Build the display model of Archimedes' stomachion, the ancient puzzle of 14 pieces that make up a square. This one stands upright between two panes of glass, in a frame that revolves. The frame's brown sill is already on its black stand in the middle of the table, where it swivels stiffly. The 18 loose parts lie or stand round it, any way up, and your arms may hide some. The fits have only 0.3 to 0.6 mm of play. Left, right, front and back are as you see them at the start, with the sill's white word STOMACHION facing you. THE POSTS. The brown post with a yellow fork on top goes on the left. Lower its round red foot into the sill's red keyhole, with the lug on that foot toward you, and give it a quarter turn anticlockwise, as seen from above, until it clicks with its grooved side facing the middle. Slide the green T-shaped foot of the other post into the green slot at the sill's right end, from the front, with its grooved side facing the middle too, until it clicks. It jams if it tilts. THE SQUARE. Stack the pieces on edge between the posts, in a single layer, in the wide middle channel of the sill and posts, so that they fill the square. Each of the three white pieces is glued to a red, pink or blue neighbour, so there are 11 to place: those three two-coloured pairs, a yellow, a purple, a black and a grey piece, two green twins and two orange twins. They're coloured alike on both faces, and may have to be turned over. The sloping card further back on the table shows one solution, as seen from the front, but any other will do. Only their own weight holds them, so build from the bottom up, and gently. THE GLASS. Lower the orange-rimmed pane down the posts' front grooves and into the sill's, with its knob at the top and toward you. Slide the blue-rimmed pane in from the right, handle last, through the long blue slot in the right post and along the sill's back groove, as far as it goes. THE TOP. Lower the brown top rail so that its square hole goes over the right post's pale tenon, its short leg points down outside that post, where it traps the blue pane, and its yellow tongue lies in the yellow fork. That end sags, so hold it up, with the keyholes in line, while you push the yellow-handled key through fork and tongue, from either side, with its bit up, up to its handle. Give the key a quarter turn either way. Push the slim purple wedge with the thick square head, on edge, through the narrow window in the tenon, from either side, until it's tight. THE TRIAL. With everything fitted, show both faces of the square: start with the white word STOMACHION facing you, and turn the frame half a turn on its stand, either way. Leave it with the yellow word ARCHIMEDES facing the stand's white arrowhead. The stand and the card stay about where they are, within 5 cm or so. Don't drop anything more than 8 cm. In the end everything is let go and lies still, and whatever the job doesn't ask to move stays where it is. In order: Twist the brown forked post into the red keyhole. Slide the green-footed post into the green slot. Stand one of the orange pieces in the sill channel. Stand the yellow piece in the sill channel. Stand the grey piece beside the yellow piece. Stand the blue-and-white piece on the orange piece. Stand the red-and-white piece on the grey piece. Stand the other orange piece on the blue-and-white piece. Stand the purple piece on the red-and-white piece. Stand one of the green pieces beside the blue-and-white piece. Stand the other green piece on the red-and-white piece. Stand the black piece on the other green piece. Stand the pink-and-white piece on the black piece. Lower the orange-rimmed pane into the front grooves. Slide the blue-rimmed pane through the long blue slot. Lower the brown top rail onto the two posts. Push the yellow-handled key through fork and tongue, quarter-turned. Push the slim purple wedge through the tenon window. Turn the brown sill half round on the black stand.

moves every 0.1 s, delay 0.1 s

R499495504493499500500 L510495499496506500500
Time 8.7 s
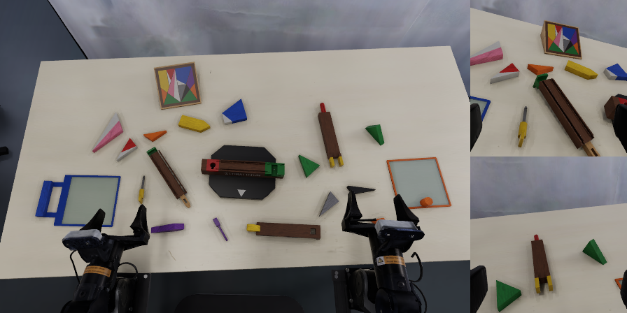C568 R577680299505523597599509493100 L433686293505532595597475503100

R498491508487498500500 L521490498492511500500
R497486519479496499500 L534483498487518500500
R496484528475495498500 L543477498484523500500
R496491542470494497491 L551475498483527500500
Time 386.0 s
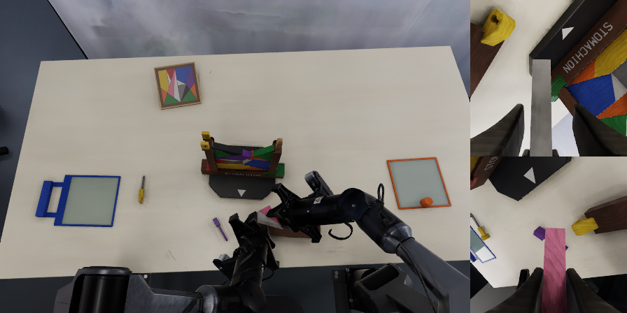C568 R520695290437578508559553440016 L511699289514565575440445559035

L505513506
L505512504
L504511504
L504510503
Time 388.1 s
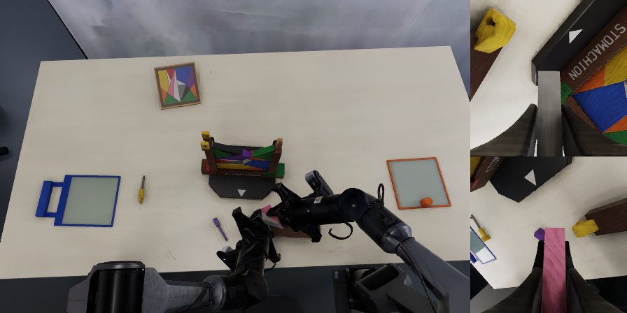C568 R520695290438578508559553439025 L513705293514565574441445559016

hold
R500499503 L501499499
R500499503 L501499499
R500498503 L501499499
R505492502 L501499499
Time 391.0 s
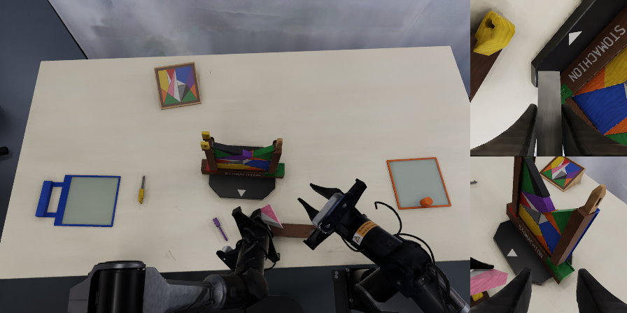C568 R536669297446551567564473572033 L513705293514566574441445559016

R498480499531486487500
R498482498525489490500
R498484498522491492500
R499488499514495496500 L498495505498494496490
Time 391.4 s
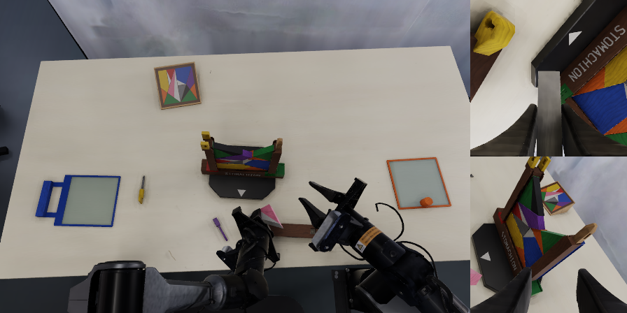C568 R536665297442538571547444568033 L513705293514566574441445559016

R500492500509497499500 L495490511495487492490
R500494500505499501500 L492485517492479488490
R500495500504499502500 L488482521489472485490
R500495500503500502500 L489487516492479490490
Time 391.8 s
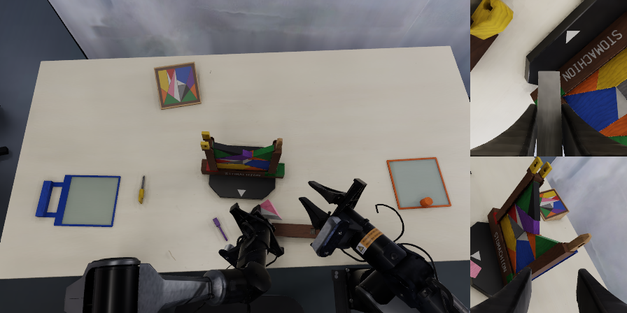C568 R535664297440535572542437565033 L513702296511569572429455554016

R500495500502500503500 L490494509496487495490
R500496500 L493499504499494500490
R501497500 L495500503500496501490
L495500503500497501490
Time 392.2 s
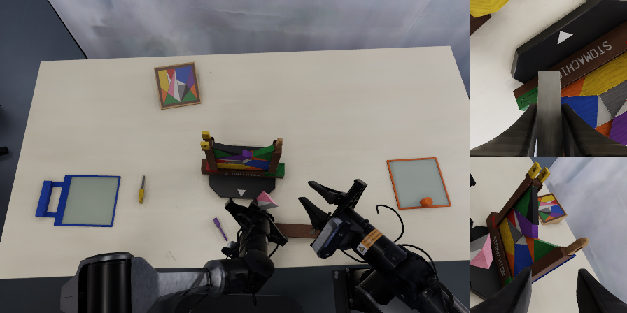C568 R535663297439533572543437564033 L511699298507571570420462547016

L495500503
L496501502
L497501501
hold
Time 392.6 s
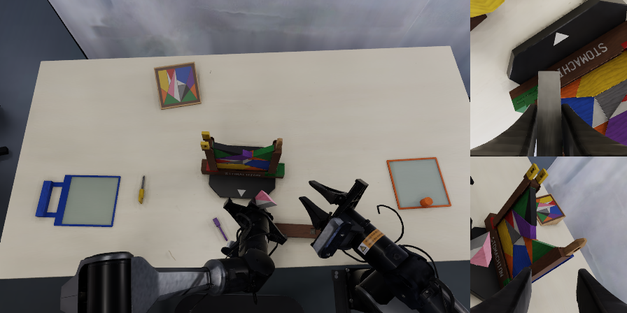C568 R535662297439532573543436564033 L510699299505571570419462545016

hold
hold
hold
L496493506495490493490
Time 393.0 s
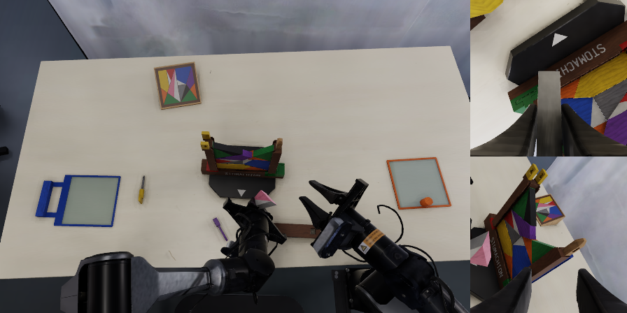C568 R535662297439532573543436564033 L510699299505571570419462544016

L493486513490479487490
L491479515486472482490
L491475514485469479490
L493474510483470478490
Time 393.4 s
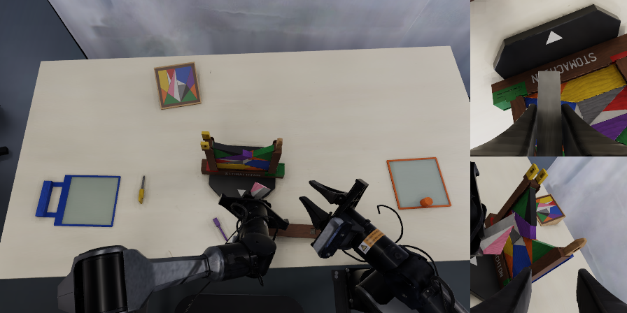C568 R535662297439532573543436564033 L508695303500578563407477528016

L495474508482471477490
L497474506481472476490
L499475504481472476490
L502476503480473476490
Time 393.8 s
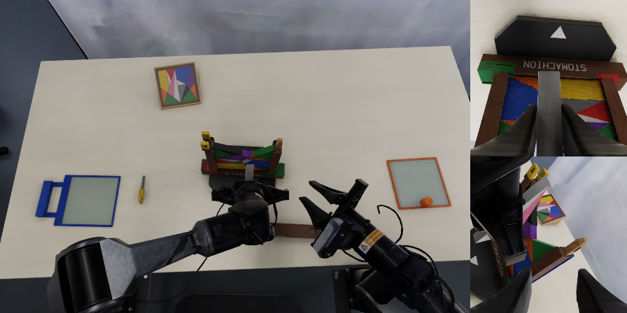C568 R535662297439532573543436564033 L506687306502588548400504496016

L504478502480473476490
L506479502479474476490
L508479501478475476490
L511480502477475475490
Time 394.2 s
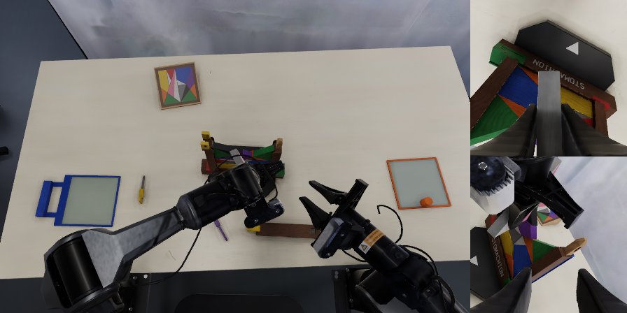C568 R535662297439532573543436564033 L506681308513595530410524462016

L513481503476475475490
L514484506476475476490
L515487509475475477490
L515491513474475478490
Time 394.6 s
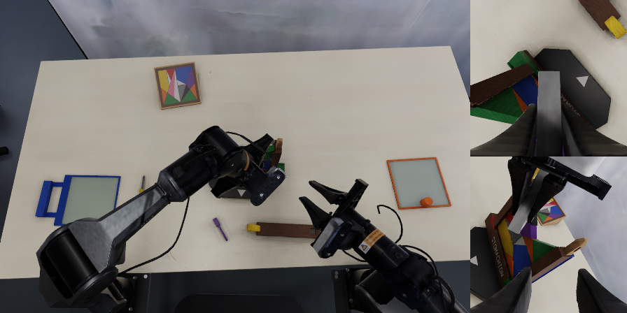C568 R535662297439532573543436564033 L509675310532594512433531432016

L515493516474475479490
L514492519475476479490
L513491521476477480490
L511490521479480482490
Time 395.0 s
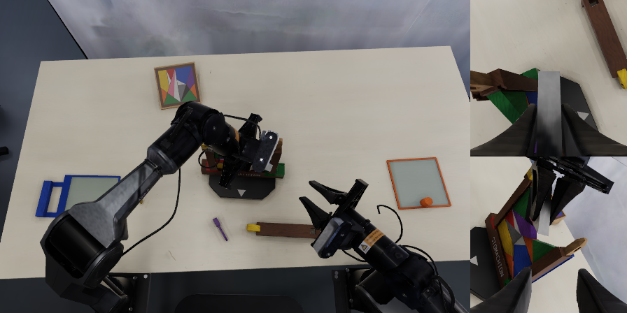C568 R535662297439532573543436564033 L512673316551586499462522410016

L509490521482482483490
L508492518486486486490
L507493516489488489490
L506496513491491491490
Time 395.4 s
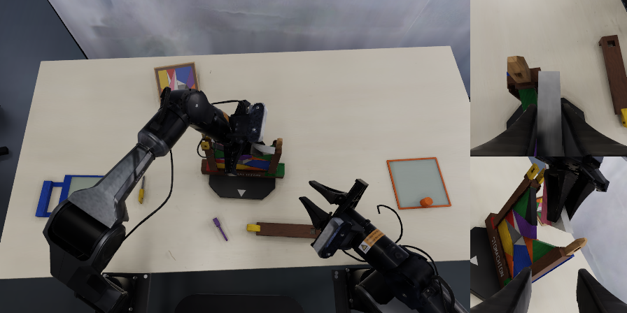C568 R535662297439532573543437564033 L513670323565576496483509402016

L504497512492492492490
L504500511494493494490
L503502510495494495490
L503507507497496497490
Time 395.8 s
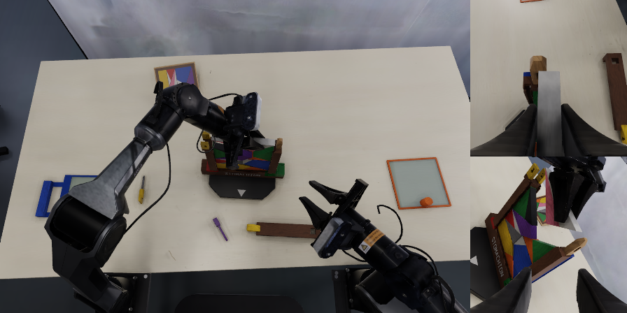C568 R535662297439532573543437564033 L514669326571571495490503401016

L503510505497497499490
L503516504498498501490
L502521504
L502521503
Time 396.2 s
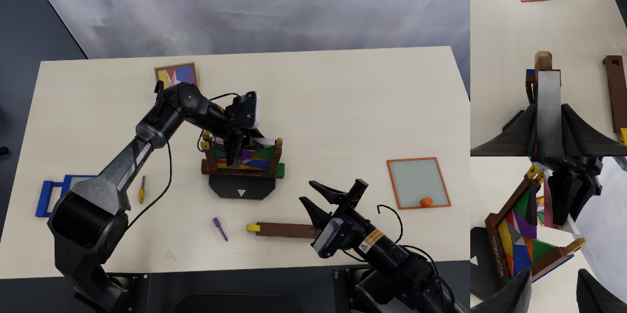C568 R535662297439532573543437564033 L514672327571570494492500400016

L503520503
L504513503
L504507502
L504504502
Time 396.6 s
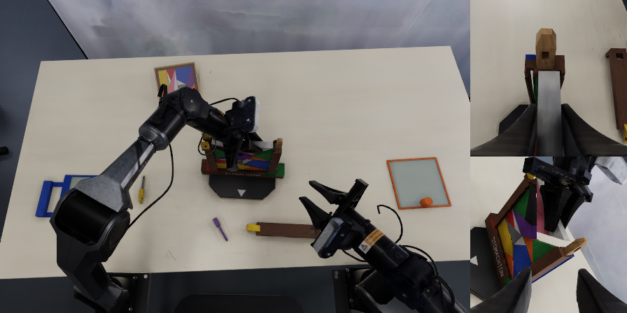C568 R535662297439532573543437564033 L513677327570571494492499400016

L504503502
L504503501
L504503502
L504503501
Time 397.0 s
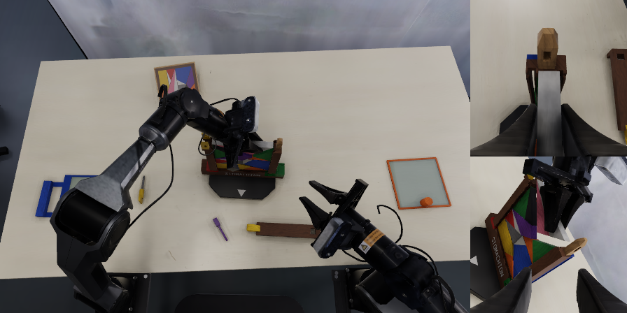C568 R535662297439532573543437564033 L513677327570571494493499400016

L503502500
hold
hold
hold
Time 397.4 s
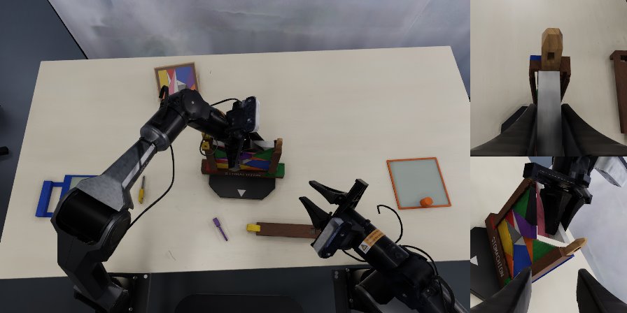C568 R535662297439532573543437564033 L514677328571570495494499400016

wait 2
L499502501
L498505501502500499490
L498507500
L500508500
L501505500
L501504500
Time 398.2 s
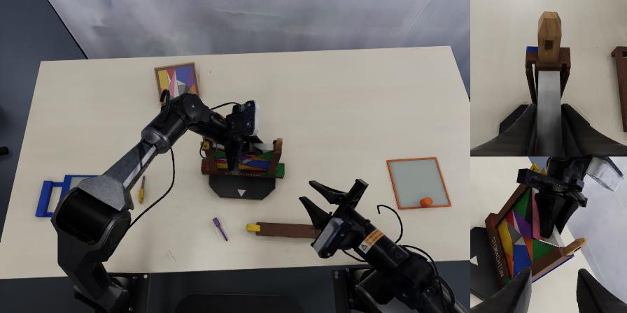C568 R535662297439532573543437564033 L514681327571570496494500400016

L500503500
hold
hold
hold
